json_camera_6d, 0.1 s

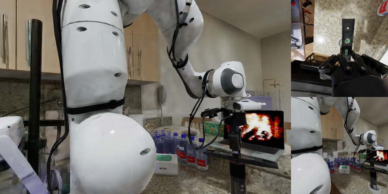R 341 218 525, 3 100 -4, 64 1 77, 39. Camera 406, -3 -100 4
{"arm": {"position": [0.341, 0.218, 0.525], "rotation": [-0.772, 0.046, 0.634, 0.635, 0.010, 0.772], "gripper": 0.039}}

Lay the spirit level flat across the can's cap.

{"arm": {"position": [0.344, 0.224, 0.524], "rotation": [-0.771, 0.044, 0.635, 0.636, 0.012, 0.771], "gripper": 0.000}}
